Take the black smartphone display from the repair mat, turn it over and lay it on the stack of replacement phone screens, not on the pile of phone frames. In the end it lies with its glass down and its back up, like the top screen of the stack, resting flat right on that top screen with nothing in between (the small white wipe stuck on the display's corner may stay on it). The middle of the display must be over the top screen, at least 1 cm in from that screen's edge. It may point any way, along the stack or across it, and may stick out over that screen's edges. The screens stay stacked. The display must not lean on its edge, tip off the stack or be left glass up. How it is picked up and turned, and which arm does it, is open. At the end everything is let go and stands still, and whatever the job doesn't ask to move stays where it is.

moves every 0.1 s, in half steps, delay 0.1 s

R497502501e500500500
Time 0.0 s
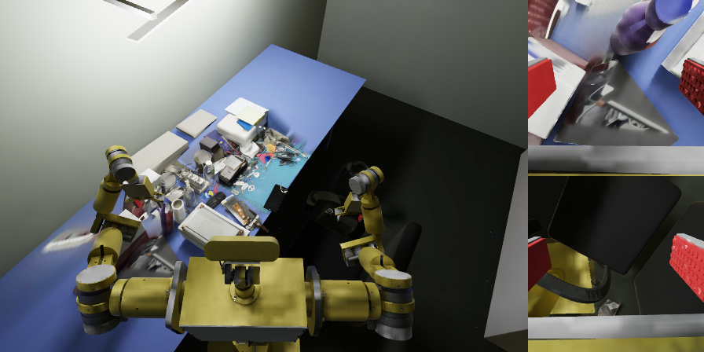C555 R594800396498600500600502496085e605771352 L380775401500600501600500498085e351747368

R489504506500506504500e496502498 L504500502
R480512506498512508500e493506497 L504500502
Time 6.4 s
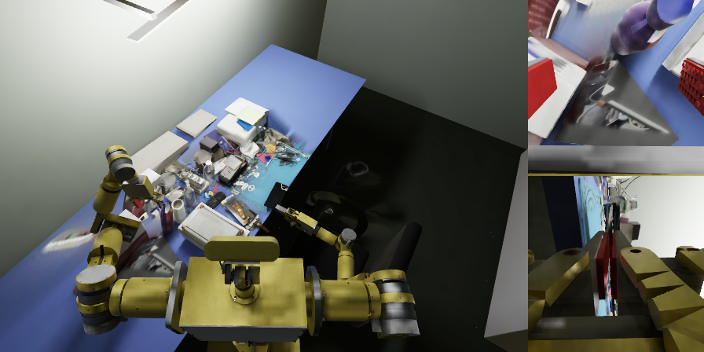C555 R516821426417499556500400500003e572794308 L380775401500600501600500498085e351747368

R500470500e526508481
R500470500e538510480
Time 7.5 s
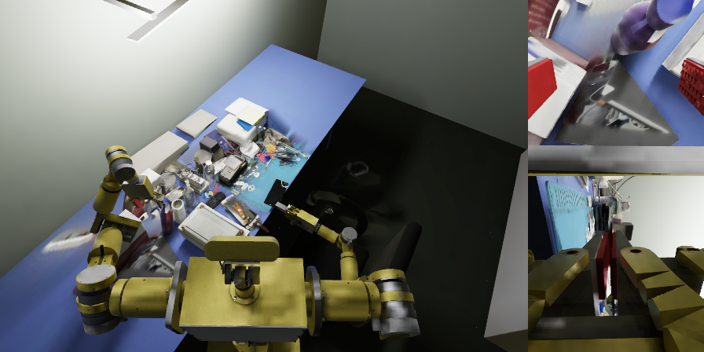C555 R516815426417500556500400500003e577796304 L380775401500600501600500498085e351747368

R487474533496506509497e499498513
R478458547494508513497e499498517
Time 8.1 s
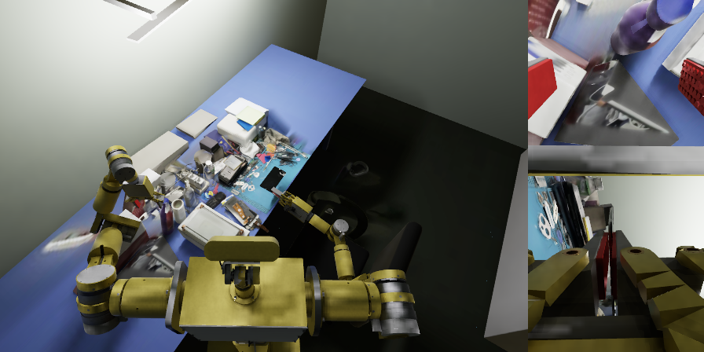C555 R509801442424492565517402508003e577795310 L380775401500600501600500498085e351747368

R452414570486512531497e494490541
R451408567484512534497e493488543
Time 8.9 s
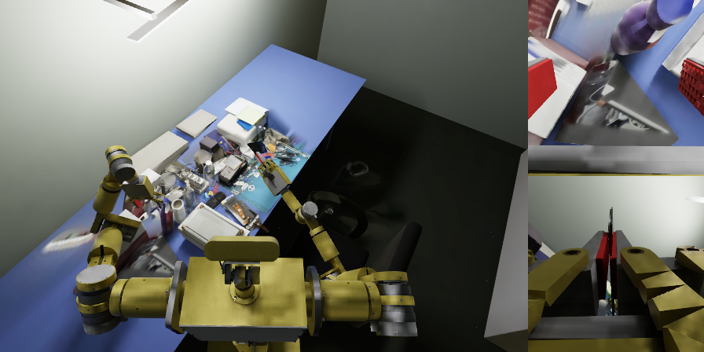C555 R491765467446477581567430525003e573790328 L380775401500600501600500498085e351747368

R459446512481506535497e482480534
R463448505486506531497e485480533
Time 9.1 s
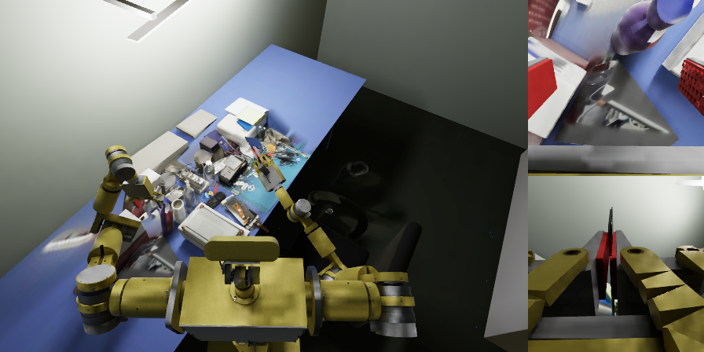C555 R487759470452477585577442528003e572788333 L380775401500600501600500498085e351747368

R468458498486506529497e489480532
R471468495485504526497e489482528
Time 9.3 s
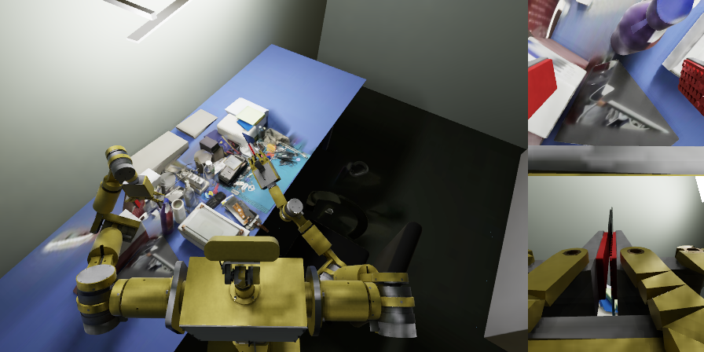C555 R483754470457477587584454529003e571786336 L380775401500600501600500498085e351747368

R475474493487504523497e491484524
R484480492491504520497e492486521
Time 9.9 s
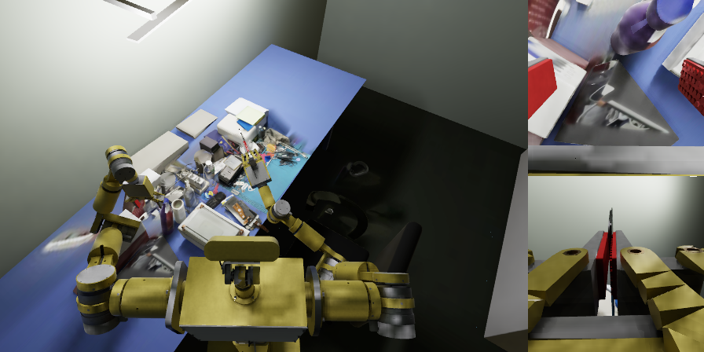C555 R478748468465478591592475529003e568781342 L380775401500600501600500498085e351747368

hold
hold
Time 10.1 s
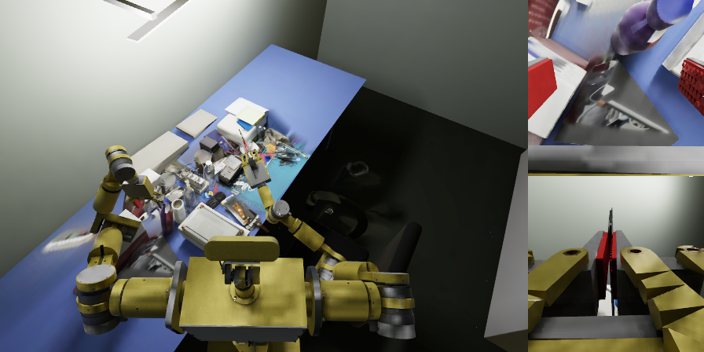C555 R478748468465478591592475529003e568781342 L380775401500600501600500498085e351747368

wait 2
L511500505500498496500e504500502
L538502518500494487500e512504503
L572502536499486473500e522510506
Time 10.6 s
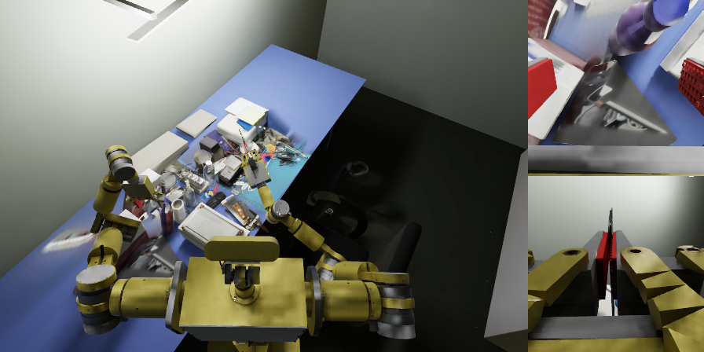C555 R478748468465478591592475529003e568781342 L382775402503600501600497499085e351747368

L603500553499478460500e534514507
L632492568496472447500e545518508
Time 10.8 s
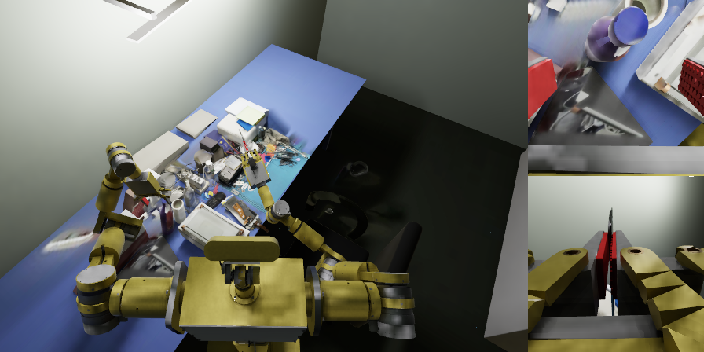C555 R478748468465478591592475529003e568781342 L392775406515599501599485506085e354748369

L649478583493468439500e554520508
L656466595489464433500e562520509
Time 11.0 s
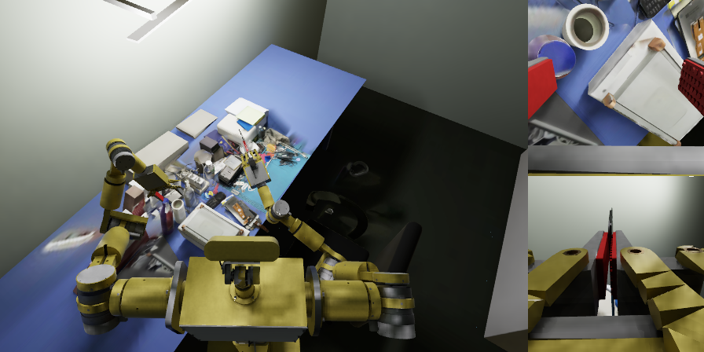C555 R478748468465478591592475529003e568781342 L407773415535593503592465517085e359750370

L658454607483460428500e568520505
L651446617477456427500e573518505
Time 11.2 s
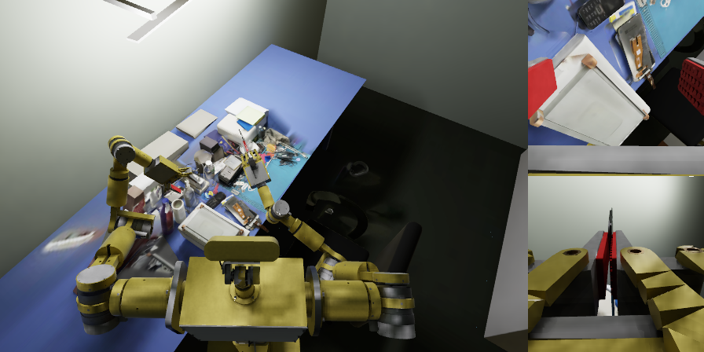C555 R478748468465478591592475529003e568781342 L424769426558581506576444531085e366752370

L637446622472456427500e577516501
L622452621470456428500e579516497
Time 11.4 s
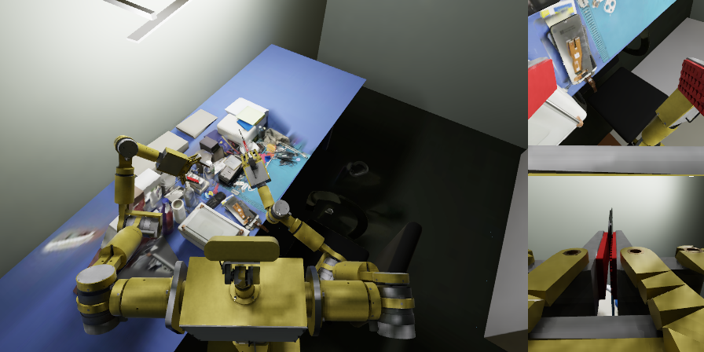C555 R478748468465478591592475529003e568781342 L440764439577563511552429548085e374754371

L606464618465458433500e578514494
L590480610463462438500e576508494
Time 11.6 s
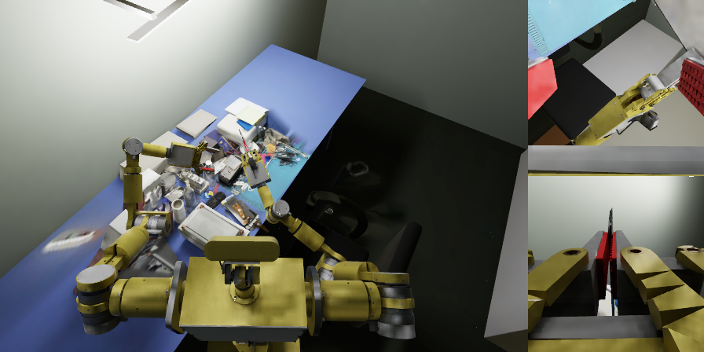C555 R478748468465478591592475529003e568781342 L452758453588543519523426563085e382756371

L580498599460464444500e570506491
L570512581461468451500e565506488
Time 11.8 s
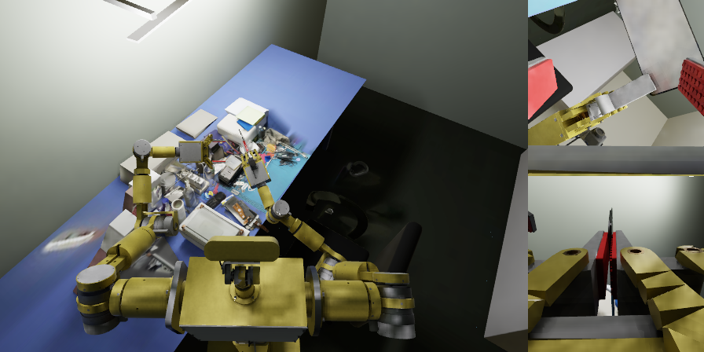C555 R478748468465478591592475529003e568781342 L461757465593526527496434575085e389757370

L561524564463476461500e556502489
L551528546468482470500e545498493
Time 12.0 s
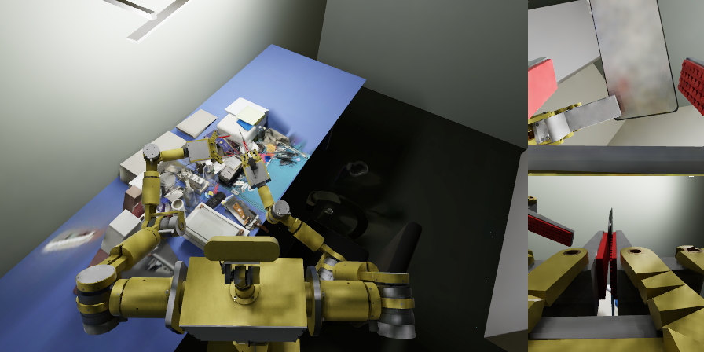C555 R478748468465478591592475529003e568781342 L468758473593514535477447582085e396757368

L538524531477486478500e535500492
L524516515486492487500e521502492
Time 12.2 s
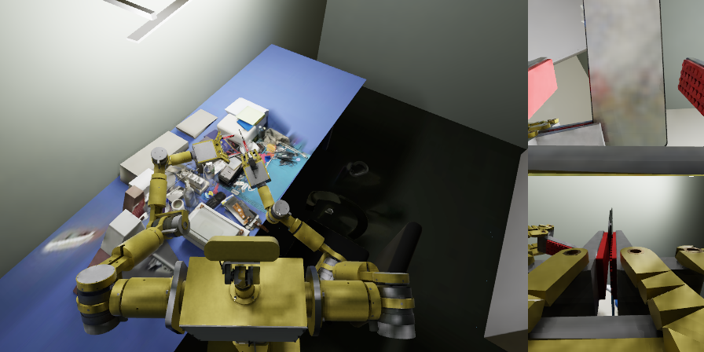C555 R478748468465478591592475529003e568781342 L473761478591509540467459585085e400757368

L511506505495498496500e508502497
hold
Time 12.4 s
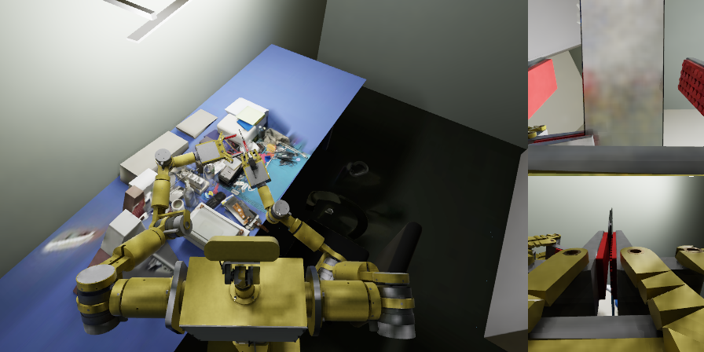C555 R478748468465478591592475529003e568781342 L475762479591507541464464586085e402757367

hold
hold
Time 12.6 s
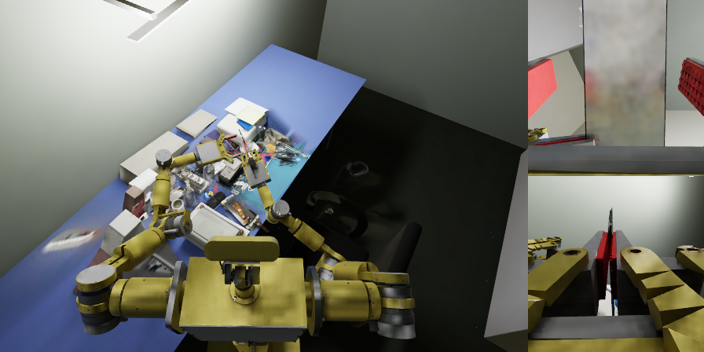C555 R478748468465478591592475529003e568781342 L475763479591507541464464586085e402757367

hold
L504500502
L506498505
L508496506
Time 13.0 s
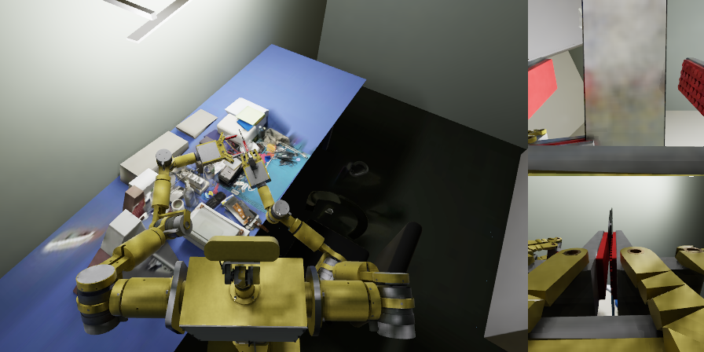C555 R478748468465478591592475529003e568781342 L475763480591507542464464586085e402756368

L508496506498500499500
L506498505e480504504
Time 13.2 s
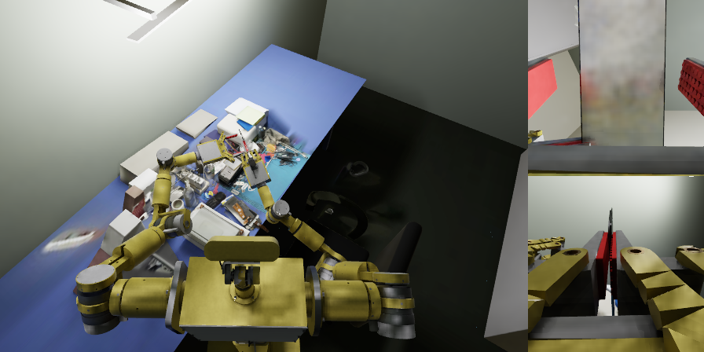C555 R478748468465478591592475529003e568781342 L476763480591507542463464586085e402756368

L507498503e477508502
L505504503
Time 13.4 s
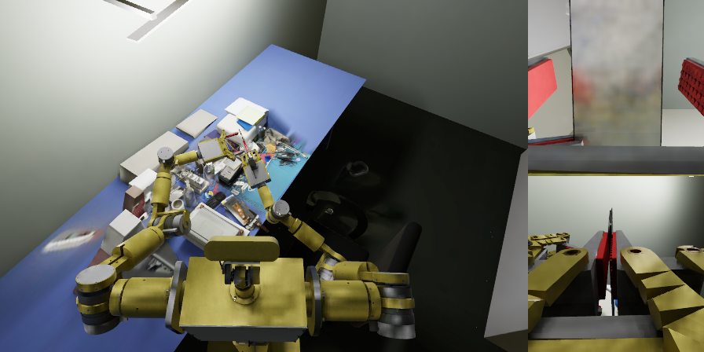C555 R478748468465478591592475529003e568781342 L477761481591507542463464586085e400755369

L505502503
L504500502
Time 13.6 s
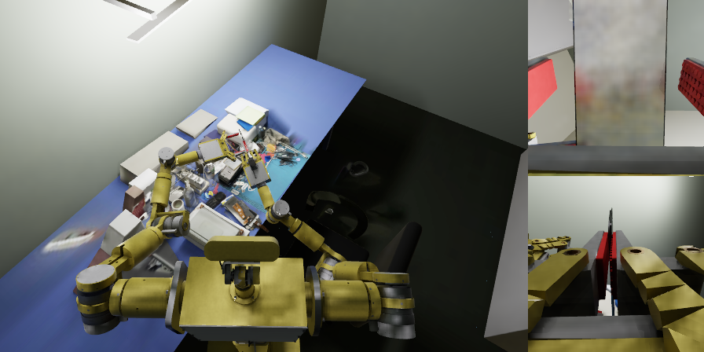C555 R478748468465478591592475529003e568781342 L478762481591507542463465586085e399756369

L504498502
L503498504e480500504
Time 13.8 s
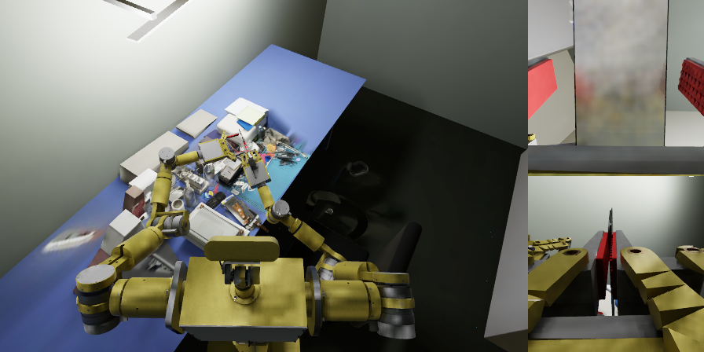C555 R478748468465478591592475529003e568781342 L478762482591507542463465586085e399756369

L505498504e476502504
hold
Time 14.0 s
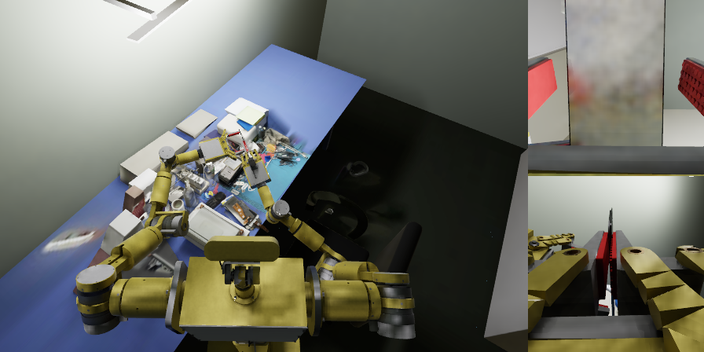C555 R478748468465478591592475529003e568781342 L479760482591507542463464586085e397755370

L504502502
L504500502
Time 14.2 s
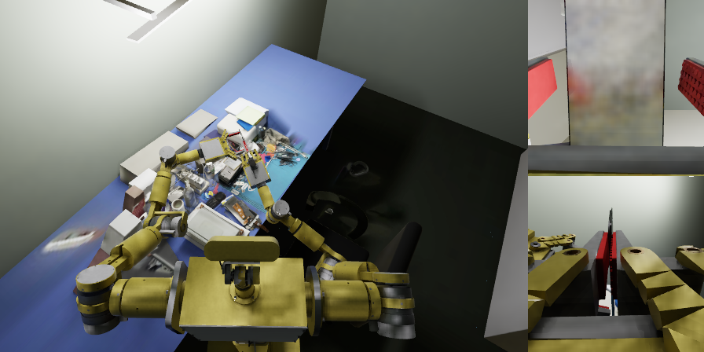C555 R478748468465478591592475529003e568781342 L479761482591507542463464586085e396755370

L504500502
L503498504e482496505
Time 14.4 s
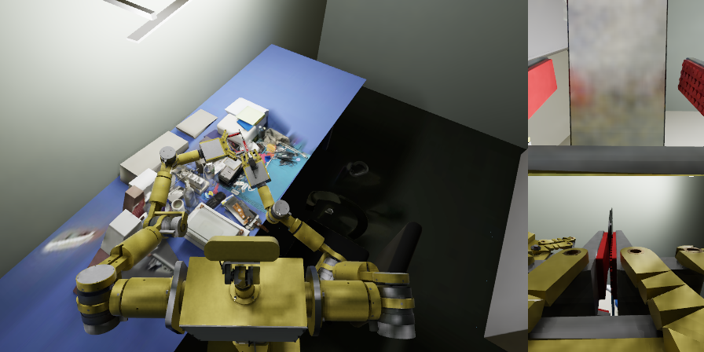C555 R478748468465478591592475529003e568781342 L479762483591507542463465586085e396755370

Le480498506
L502504501
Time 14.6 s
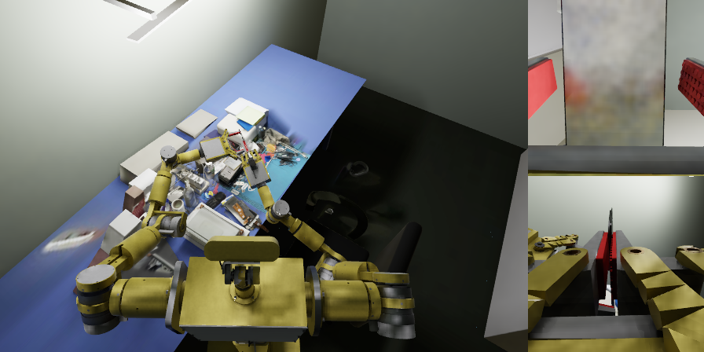C555 R478748468465478591592475529003e568781342 L480760483591507542463464586085e395755370

L504500502
hold
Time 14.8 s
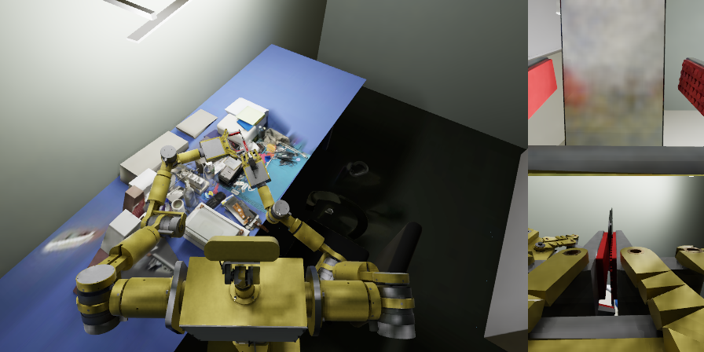C555 R478748468465478591592475529003e568781342 L480761483591507542463465586085e394755371

L500500500498500499493
L500500500498500499493e488500501
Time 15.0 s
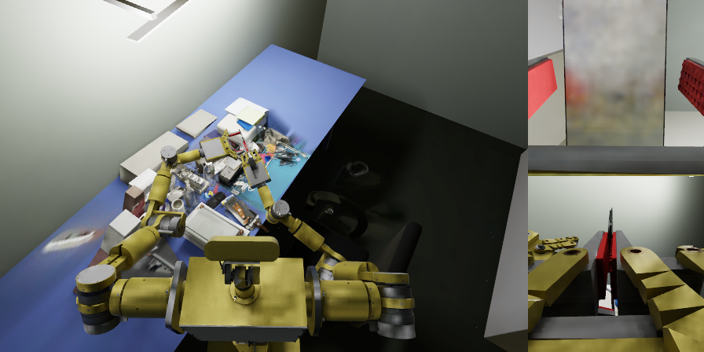C555 R478748468465478591592475529003e568781342 L480761483591507542463465586084e394755371

L500500500500500500487e488500501
L500504500500500500487
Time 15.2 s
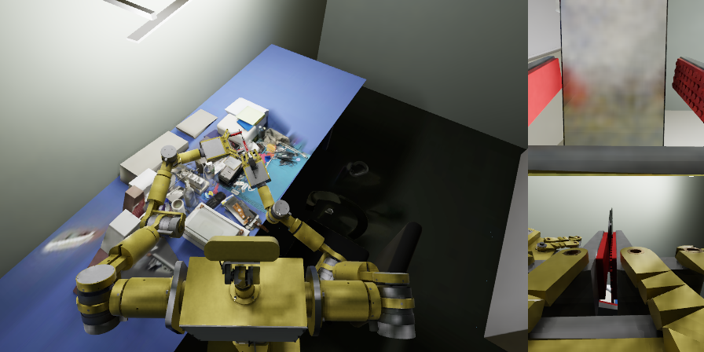C555 R478748468465478591592475529003e568781342 L480760483591507541463465586077e393754371

L500500500498500499487
L500498500500500500487
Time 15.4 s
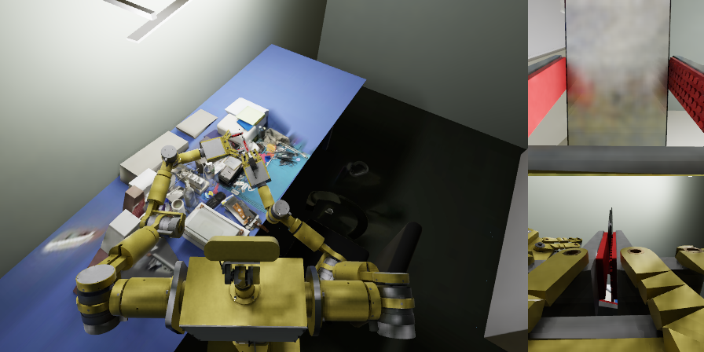C555 R478748468465478591592475529003e568781342 L480761483591507541464465586071e393754371

L500500500500500500493
L500500500500500500493
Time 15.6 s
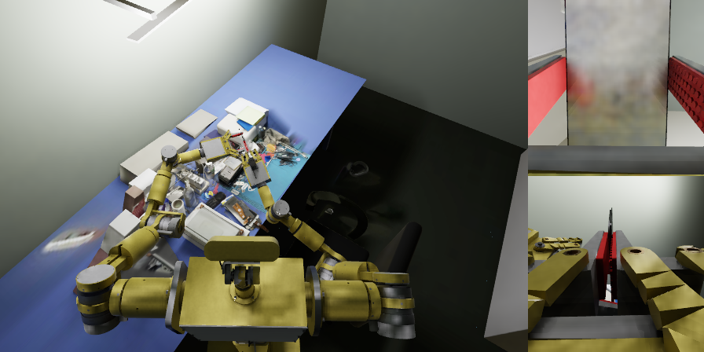C555 R478748468466478591592475529003e568781342 L480761483591507541464465586071e393754371

L500500500500500500493
hold
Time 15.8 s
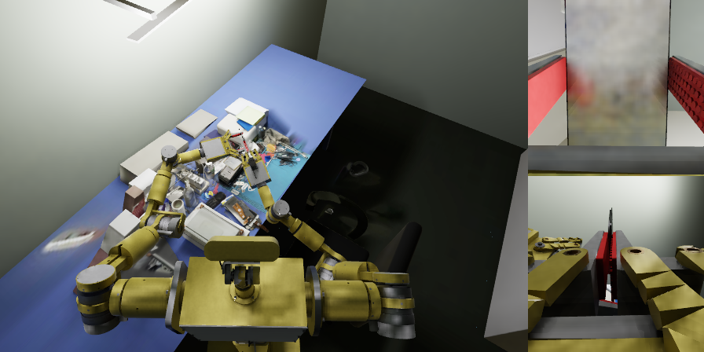C555 R478748468466478591592475529003e568781342 L480761483591507541464465586071e393754371

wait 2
R500500500500500500533
R500502500500500500533
R500500500500500500528
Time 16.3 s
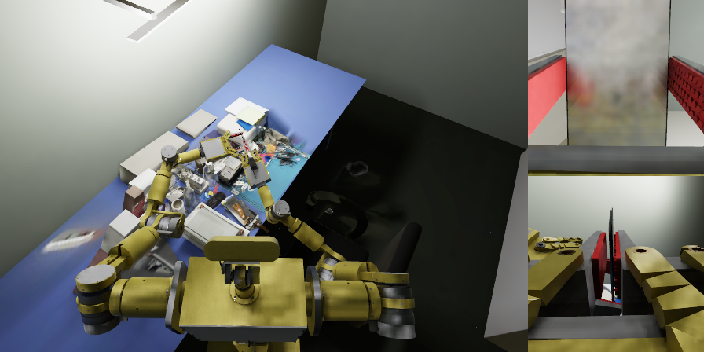C555 R478748468465478591592475529016e568781342 L480761483591507541464465586071e393754371

R502500501500500500509
hold
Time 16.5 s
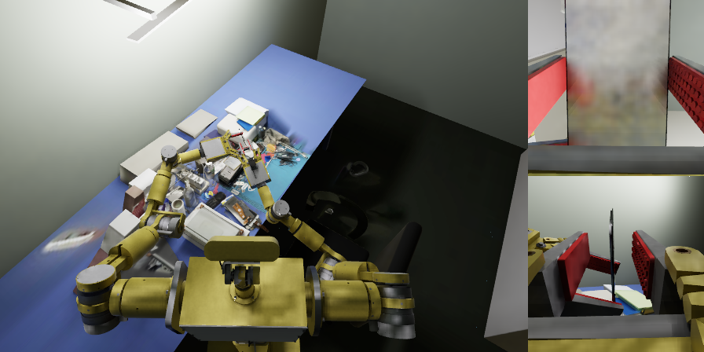C555 R478748468465478591592475529034e568781342 L480761483591507541464465586071e393754371

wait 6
R506498487499502506500e497508488
R530494454497508521500e492530452
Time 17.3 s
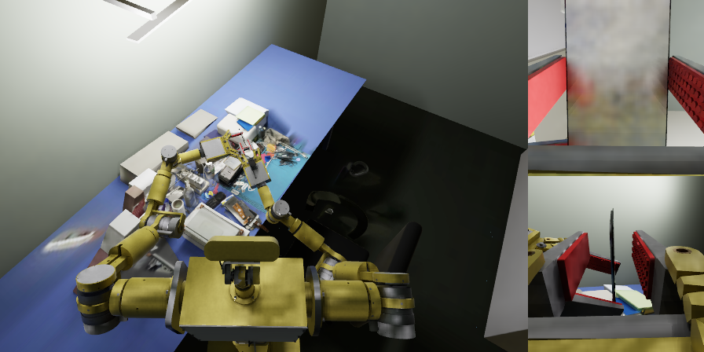C555 R478748468466478591593475529034e568782341 L480761483591507541464465586071e393754371

R563488421496516536500e485548414
R594484407495522544500e480552391
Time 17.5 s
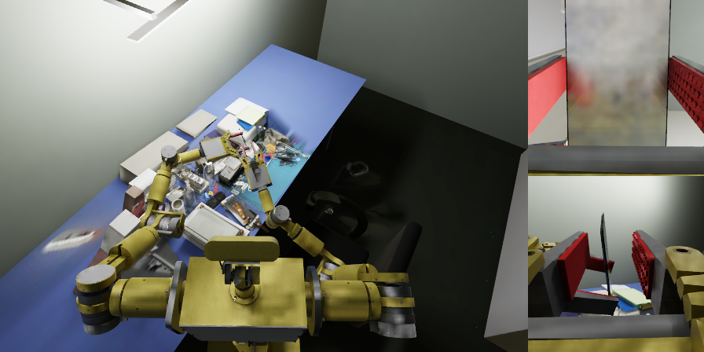C555 R483747462472476593596485525034e567785335 L480761483591507541464465586071e393754371

R604488414495524544500e481540394
R580496442496518531500e486524427
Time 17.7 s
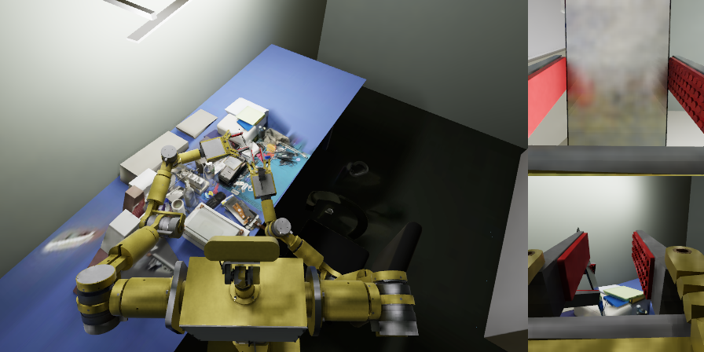C555 R494745452485474595599501516034e565790325 L480761483591507541464465586071e393754371

R531500477497506512500e494508471
R504500495
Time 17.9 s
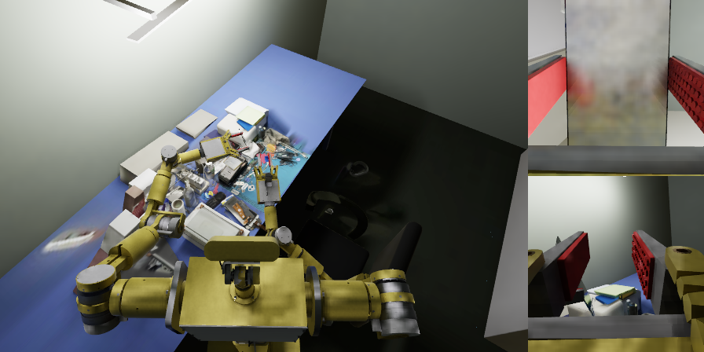C555 R500745448492474596599510511034e564792318 L480761483591507541464465586071e393754371

hold
hold
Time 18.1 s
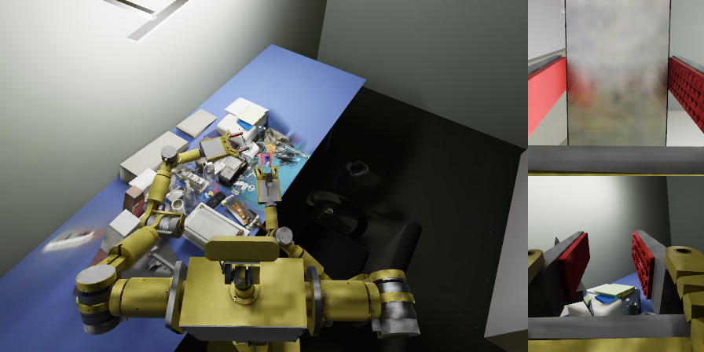C555 R501745447492474596599511511034e564793318 L480761483591507541464465586071e393754371

hold
L502502496502502501490e500498500
L506506492507504508490e499500502
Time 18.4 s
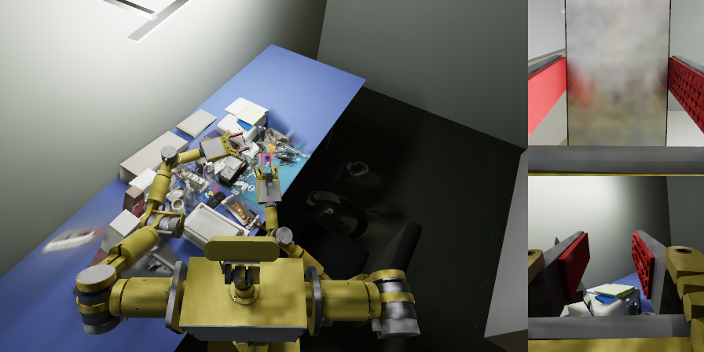C555 R501745447492474596599511511034e564793318 L480761483591507541464465586071e393754371

L510510483516506514490e497502501
L515516474525512523490e496502500
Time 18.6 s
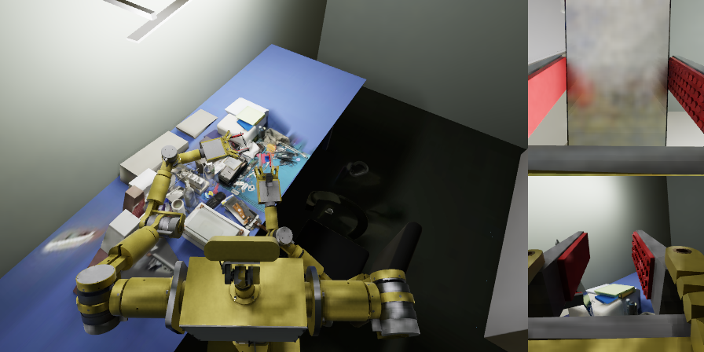C555 R501745447492474596599511511034e564793318 L481762482591509540466460585071e392755371

L518526466531516528490e495498502
L521528459538520533490e495500502
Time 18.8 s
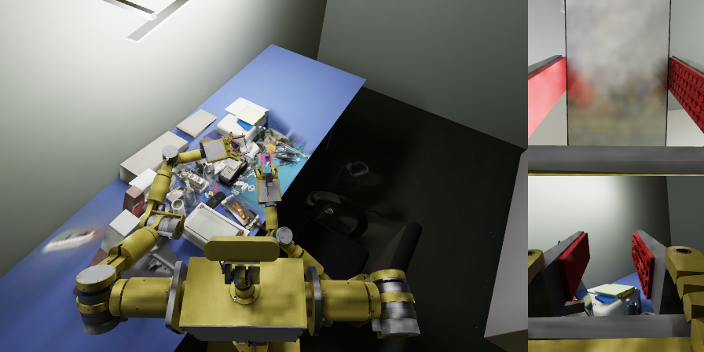C555 R501745447492474596599511511034e564793318 L482764479592513537475449582071e392755371

L523534451542524537490e495500502
L520542448548528540490e493500501
